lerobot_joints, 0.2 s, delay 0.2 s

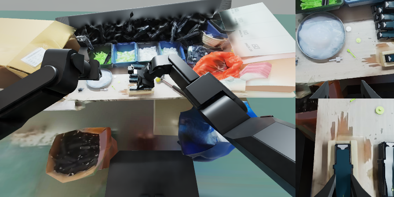R joints -42 1 38 -55 -24 64 55, 573 72 41, -3 55 -83, 100 7 0, 18. L joints 37 -47 -52 118 44 53 -77, 541 243 170, 49 -2 -87, -5 -100 0, 39. Torso joints 116. Base. Camera 219 24 528, 50 0 -87, 0 -100 0
{"right_j1.pos": -42.2, "right_j2.pos": 1.2, "right_j3.pos": 38.2, "right_j4.pos": -54.8, "right_j5.pos": -24.5, "right_j6.pos": 64.3, "right_j7.pos": 55.4, "right_grip.pos": 18, "left_j1.pos": 37.1, "left_j2.pos": -46.9, "left_j3.pos": -52.4, "left_j4.pos": 118.2, "left_j5.pos": 44.0, "left_j6.pos": 52.7, "left_j7.pos": -77.3, "left_grip.pos": 39, "t1.pos": 116.5, "forward.pos": 0.0, "left.pos": 0.0, "turn_left.pos": 0.0}

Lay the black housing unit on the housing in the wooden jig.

{"right_j1.pos": -42.2, "right_j2.pos": 1.2, "right_j3.pos": 38.5, "right_j4.pos": -54.2, "right_j5.pos": -22.5, "right_j6.pos": 64.3, "right_j7.pos": 52.6, "right_grip.pos": 11, "left_j1.pos": 37.1, "left_j2.pos": -46.9, "left_j3.pos": -52.4, "left_j4.pos": 118.2, "left_j5.pos": 44.0, "left_j6.pos": 52.7, "left_j7.pos": -77.3, "left_grip.pos": 40, "t1.pos": 116.5, "forward.pos": 0.0, "left.pos": 0.0, "turn_left.pos": 0.0}
